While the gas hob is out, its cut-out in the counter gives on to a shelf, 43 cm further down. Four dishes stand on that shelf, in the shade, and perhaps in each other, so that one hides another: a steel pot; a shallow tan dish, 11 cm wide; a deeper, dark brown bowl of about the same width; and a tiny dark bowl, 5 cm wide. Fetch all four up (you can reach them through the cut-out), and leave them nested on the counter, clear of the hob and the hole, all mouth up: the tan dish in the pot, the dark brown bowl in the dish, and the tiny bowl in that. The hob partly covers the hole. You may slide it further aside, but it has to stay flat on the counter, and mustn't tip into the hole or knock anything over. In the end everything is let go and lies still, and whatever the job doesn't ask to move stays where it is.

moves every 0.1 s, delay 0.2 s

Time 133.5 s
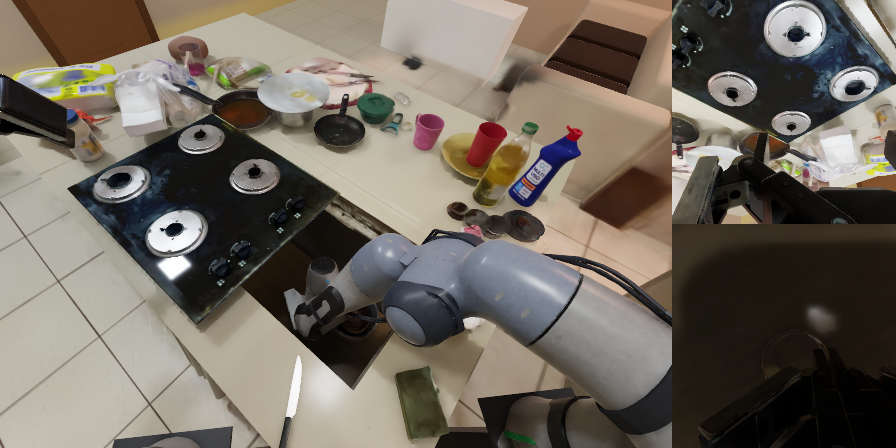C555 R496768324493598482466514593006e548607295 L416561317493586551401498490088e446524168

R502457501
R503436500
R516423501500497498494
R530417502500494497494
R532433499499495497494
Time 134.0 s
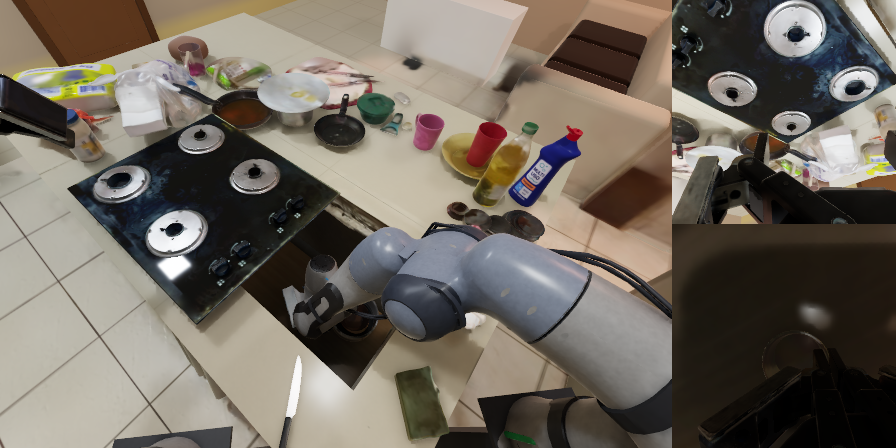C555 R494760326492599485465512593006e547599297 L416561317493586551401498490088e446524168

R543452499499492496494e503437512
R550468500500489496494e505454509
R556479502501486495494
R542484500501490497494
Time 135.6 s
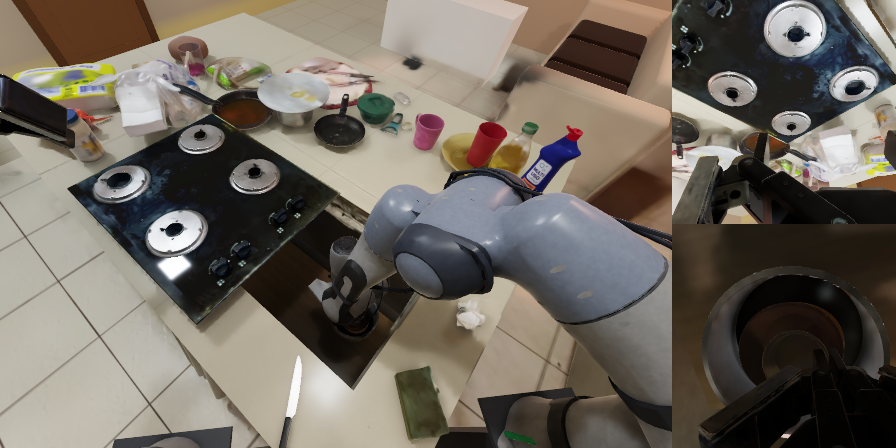C555 R524747334508599489439513578006e548580302 L416561317493586551401498490088e446524168

R513482498
R510482497
R508482496
R506482495
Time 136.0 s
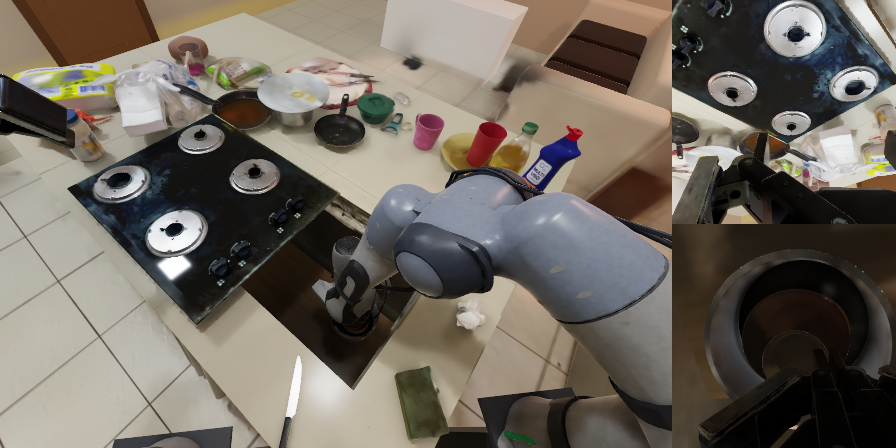C555 R526747334509599490437514577006e548580302 L416561317493586551401498490088e446524168

R506482495
R506484494
R507488492
R507494490
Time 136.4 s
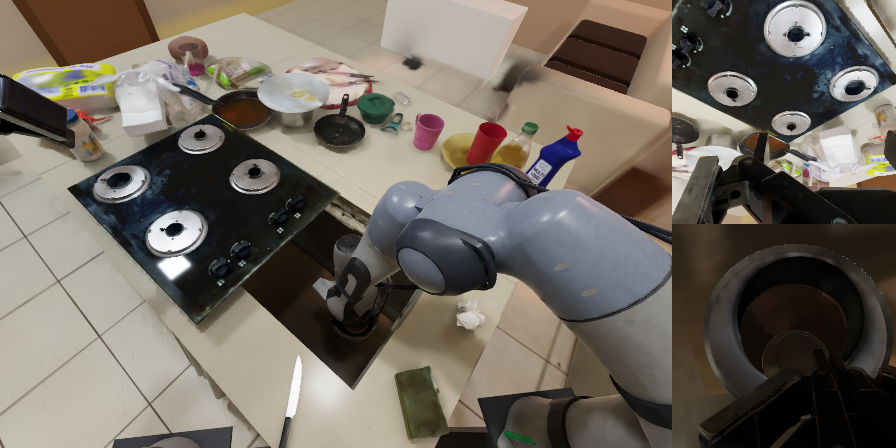C555 R526745335509599490437513576006e549578303 L416561317493586551401498490088e446524168

R505499490
R503503493
R501505497
R499504501
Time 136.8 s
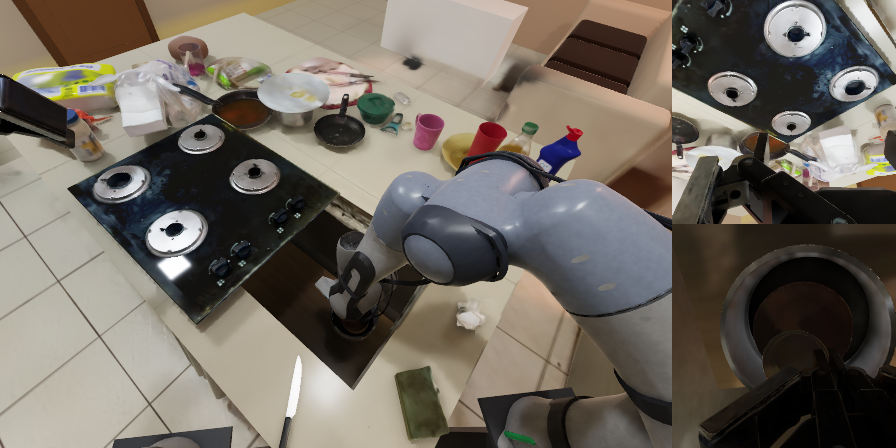C555 R528741333508599488437514576006e550574304 L416561317493586551401498490088e446524168

R498504503
R498504503
R498504503
R498504503
R498504503
R499504503
R499504502
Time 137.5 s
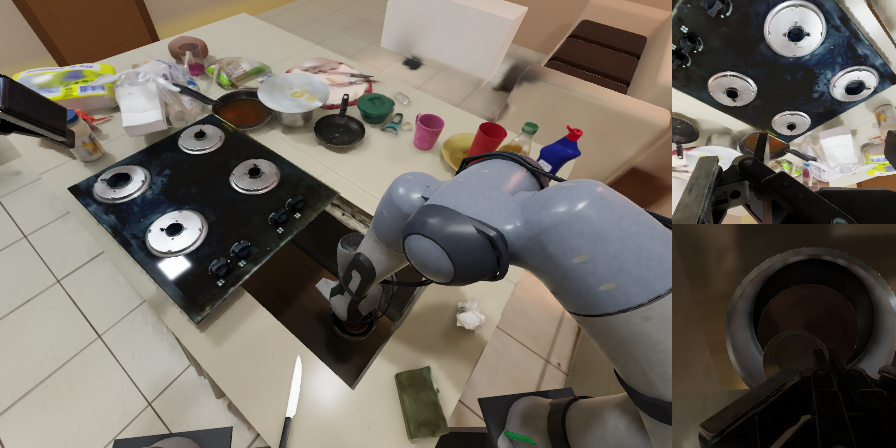C555 R528741333508599488437514576006e550574304 L416561317493586551401498490088e446524168

R500504501
R501504501
R501502500
hold
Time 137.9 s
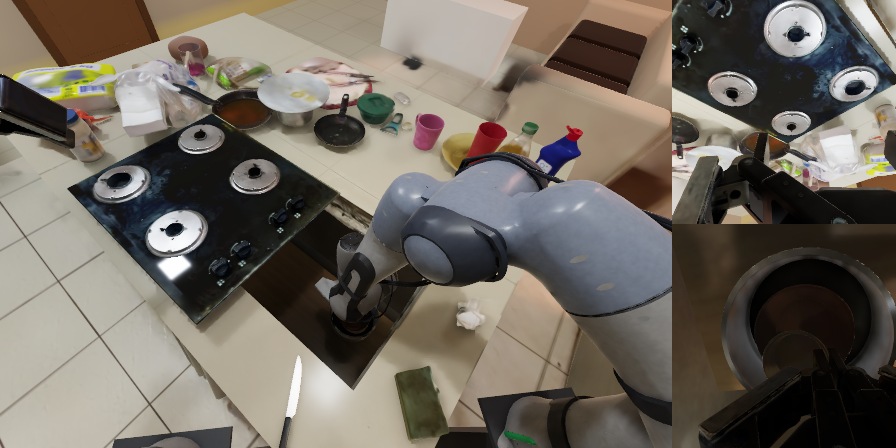C555 R527742333508599489437514576006e550574304 L416561317493586551401498490088e446524168

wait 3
R501507500
R501515499
R501524499
R500530499
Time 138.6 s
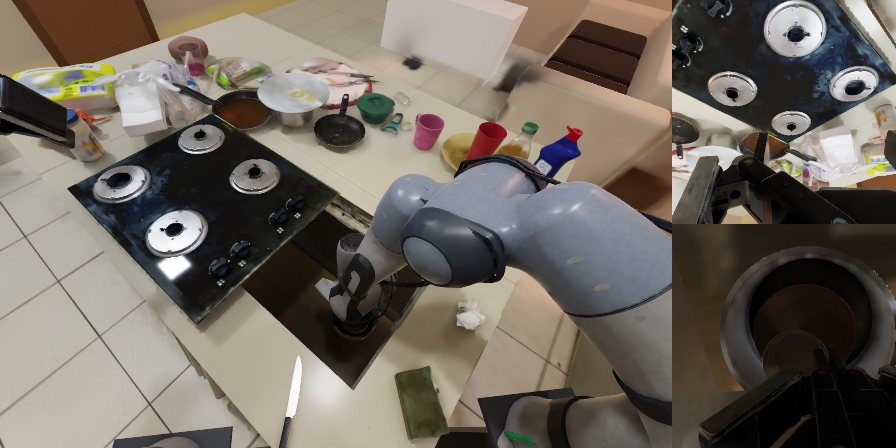C555 R528743333508599489437514576006e550577304 L416561317493586551401498490088e446524168

R500534499
R499535500
R499534500
R498532501
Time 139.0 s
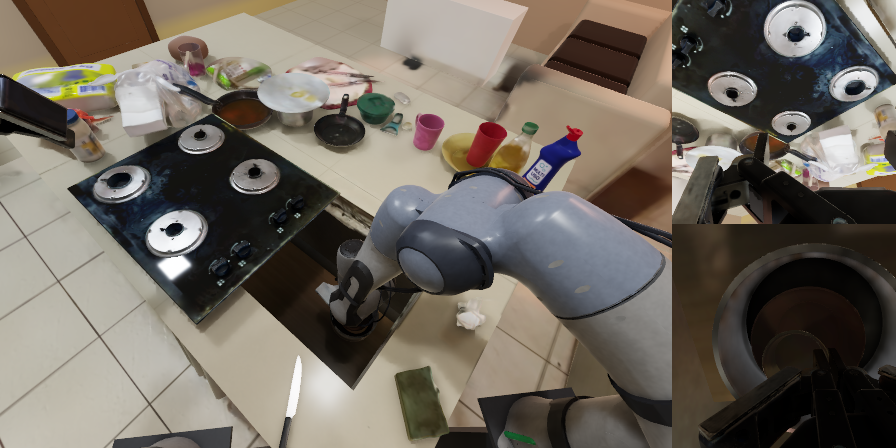C555 R528750332509599488437515576006e550582304 L416561317493586551401498490088e446524168

R497528502
R497525502
R497517502
R498510501
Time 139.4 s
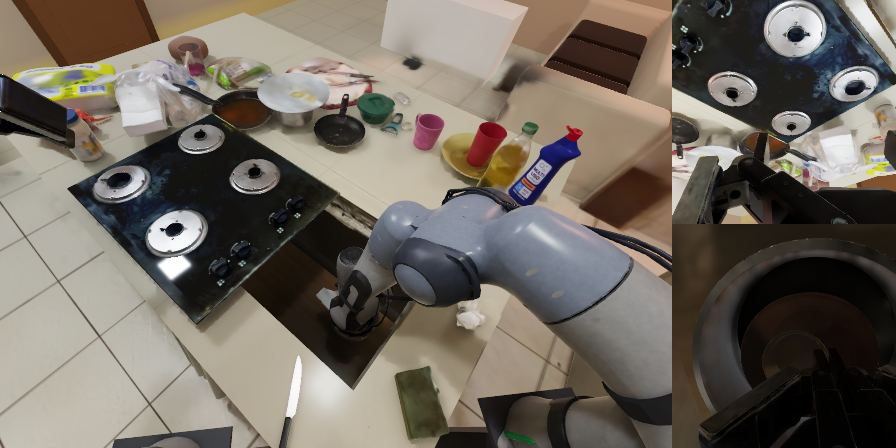C555 R529759332508599488436514576006e550591303 L416561317493586551401498490088e446524168

R498504501
R498501501
R499499500500501499514
R499500500500501499511
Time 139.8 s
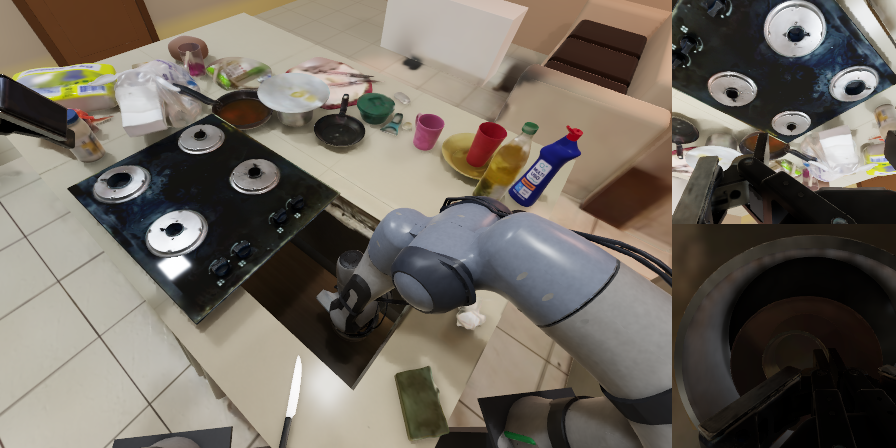C555 R528762332508599489436513576006e551595302 L416561317493586551401498490088e446524168

R500500499500501499511
hold
hold
hold
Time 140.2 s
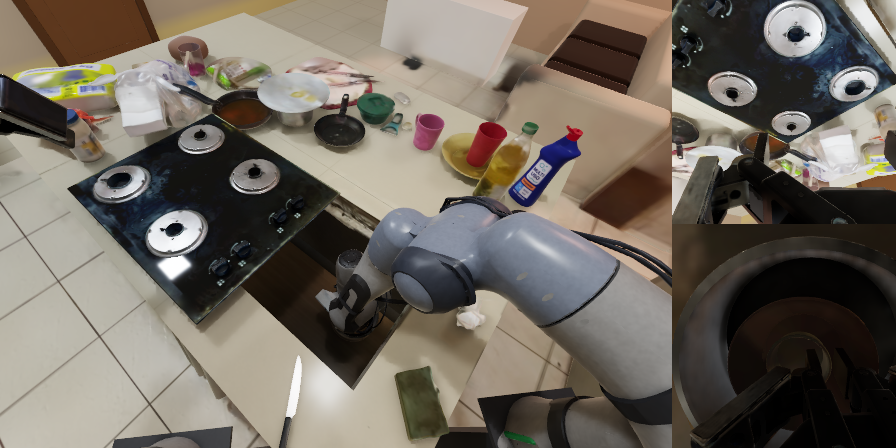C555 R528762332508599489436514576017e551595302 L416561317493586551401498490088e446524168

hold
hold
hold
hold
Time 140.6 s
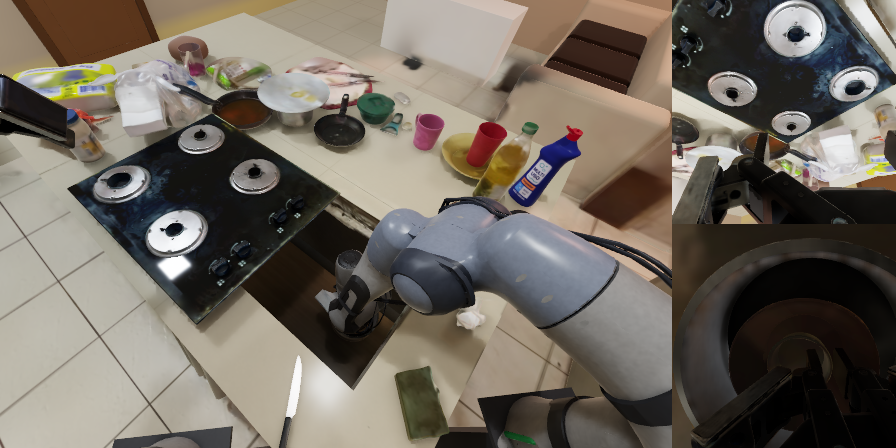C555 R528762332509599489437514576017e550595302 L416561317493586551401498490088e446524168

hold
R499488501
R498477502
R496455503500499500500
R496434502500498500500
R488434502502491499512
R483442502503485499512
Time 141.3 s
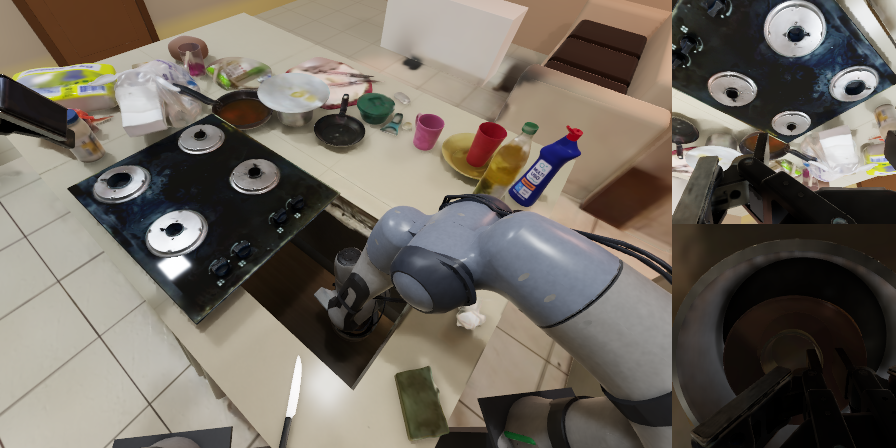C555 R526757335508599490437512577017e549590302 L416561317493586551401498490088e446524168

R484458499503483499511
R486474497502482499500
R490485498502483499500
R493490500502485499500
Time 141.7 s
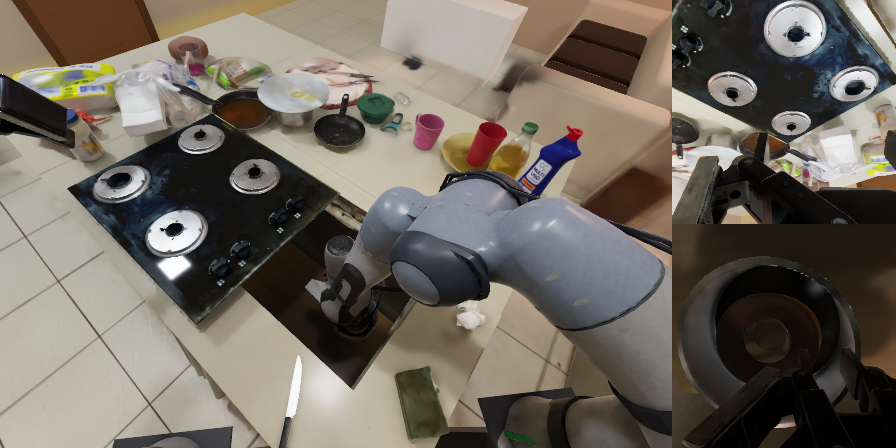C555 R518744338509600496428509569028e546580300 L416561317493586551401498490088e446524168

R494491503502486500500
R493491505502488500500
R494492505501491501500
R494493505501492501500
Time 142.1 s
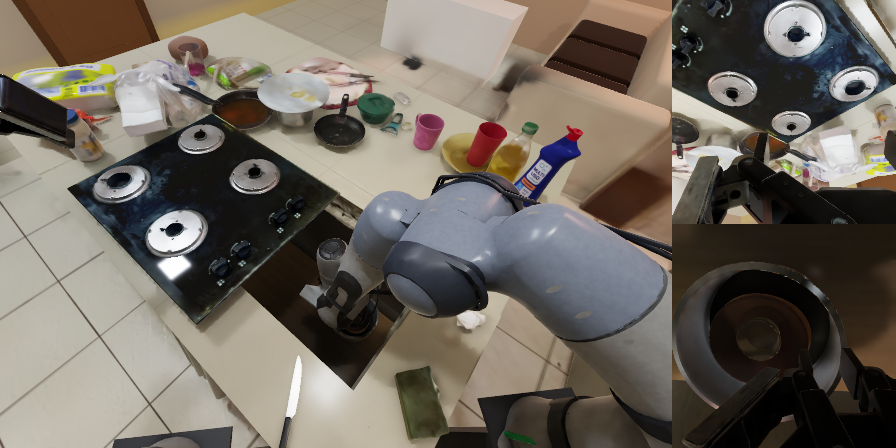C555 R516743337510599499421509561028e543579297 L416561317493586551401498490088e446524168

R494493505501491501500
R493494506502490501500
R492494505502490501500
R493495504501492500500
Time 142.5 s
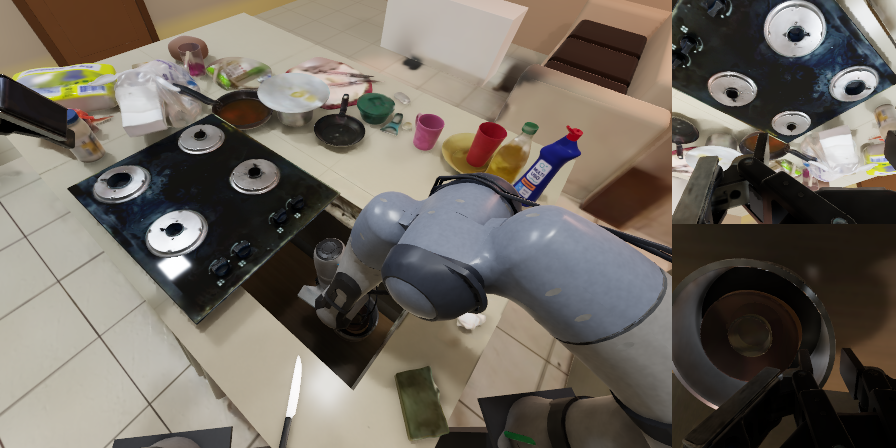C555 R514743338510599500418508557028e542579297 L416561317493586551401498490088e446524168

R496496503501494501500
R498497502501495500500
R500497502500496500500
R501497502500496500500
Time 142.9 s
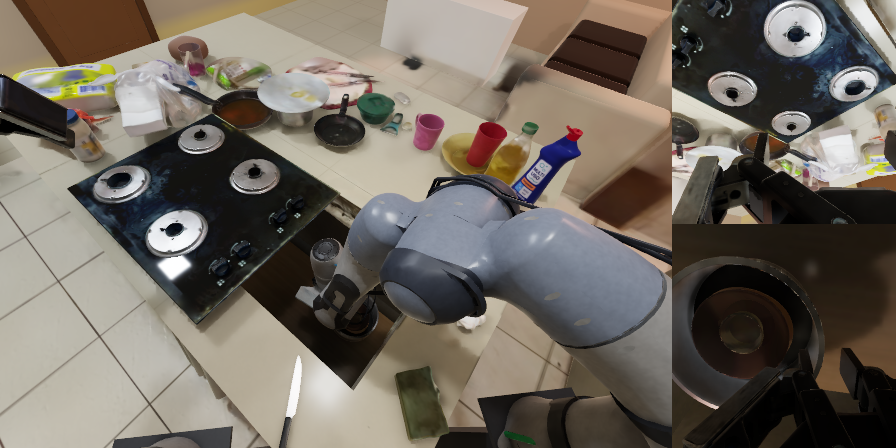C555 R512742339510599502416508554028e542579296 L416561317493586551401498490088e446524168

R501498502500496501500
R501498502500497501500
R500498501
R500498500
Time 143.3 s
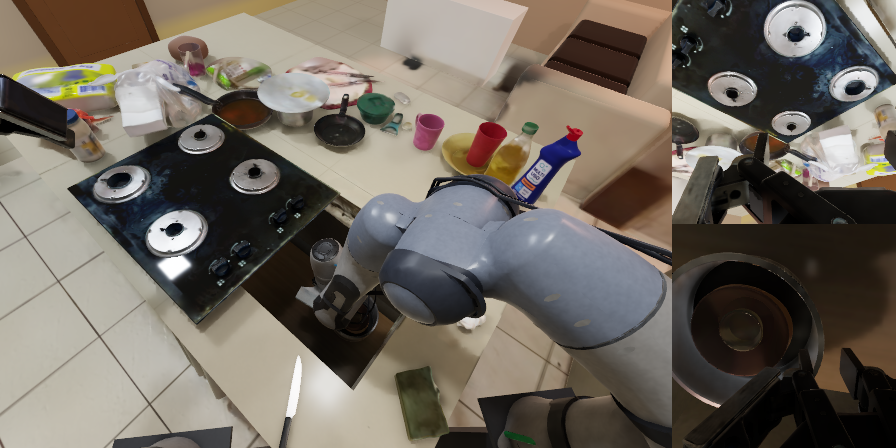C555 R512742339510599502415508552028e542579296 L416561317493586551401498490088e446524168

R500498500
R501498499
R501498499
R501498498
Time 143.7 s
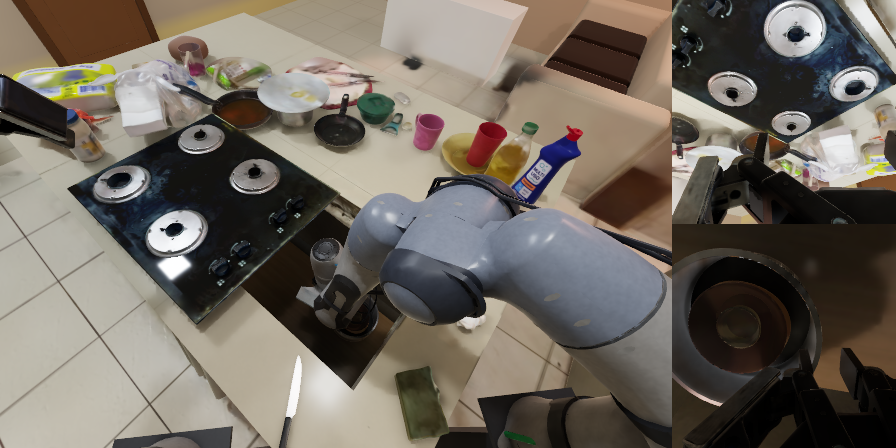C555 R512742340510599503414507551028e542579296 L416561317493586551401498490088e446524168

R500499496
R500499496
R500498496
R500498498
